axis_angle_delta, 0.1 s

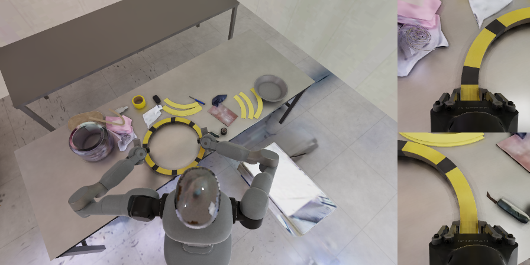R 542 7 29, 47 12 -88, 25 -97 0, 35. L 435 412 29, 46 13 -88, 26 -97 0, 35. Camera -115 -12 1431, 45 3 -89, 6 -100 0

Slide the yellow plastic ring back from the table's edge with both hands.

right position: 0.9 1.1 0.3; rotation: 0.45 -0.81 0.37 0.9; gripper: 0.0
left position: 1.1 1.2 0.2; rotation: 0.68 -0.71 0.15 0.9; gripper: 0.0
